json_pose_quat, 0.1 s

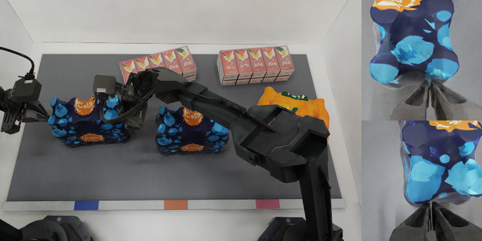R 347 148 155, 0 50 -87, 100 1 0, 0. L 331 366 151, -2 -51 -86, -100 -1 2, 0. Camera 5 -2 852, 42 -1 -91, 0 -100 1
{"right": {"position": [0.347, 0.148, 0.155], "rotation": [0.183, -0.681, -0.685, -0.181], "gripper": 0.000}, "left": {"position": [0.331, 0.366, 0.151], "rotation": [0.192, 0.686, -0.678, 0.178], "gripper": 0.000}}

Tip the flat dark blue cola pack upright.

{"right": {"position": [0.351, 0.149, 0.152], "rotation": [0.183, -0.684, -0.683, -0.181]}, "left": {"position": [0.339, 0.370, 0.151], "rotation": [0.181, 0.691, -0.676, 0.180]}}
